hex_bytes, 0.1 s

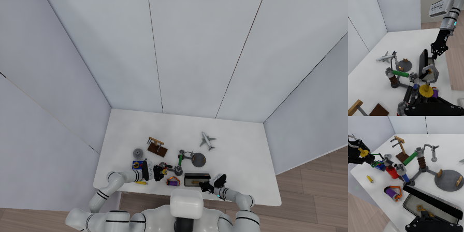R 151 1273 182, -57 74 35, 76 33 55, 0. L -71 1186 237, 68 70 22, 17 15 -97, 14. Camera 1349, -1 89 46, 100 1 0

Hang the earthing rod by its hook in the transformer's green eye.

800800800800800800FFF7B78827C881384A786FFF
